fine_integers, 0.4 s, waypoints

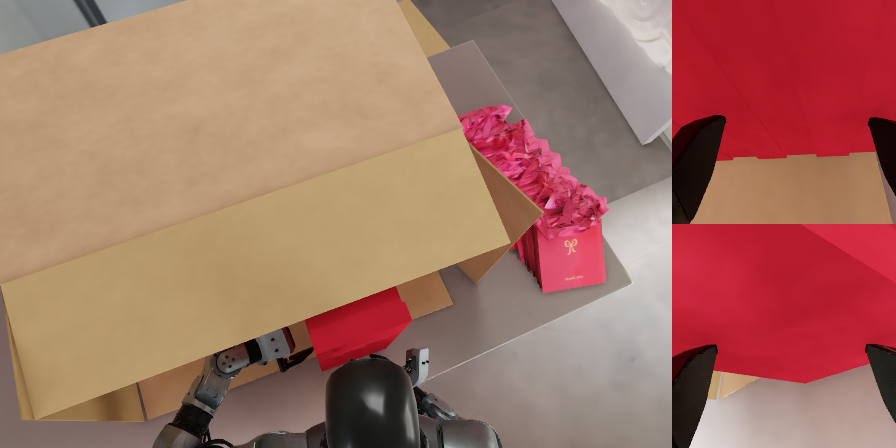R 152 -6 72, 67 70 -25, 16 -47 -87, 82. L 222 110 81, 37 -81 -45, -92 -27 -27, 82. Camera 47 50 1117, 35 -2 -94, -6 -100 -1
15241,-612,7237,-18860,2929,-8515,8180,22159,11028,8104,17726,-15637,13259,8180

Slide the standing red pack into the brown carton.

17287,61,6837,-18956,3015,-8317,8180,21772,11253,8104,17548,-15672,13243,8180
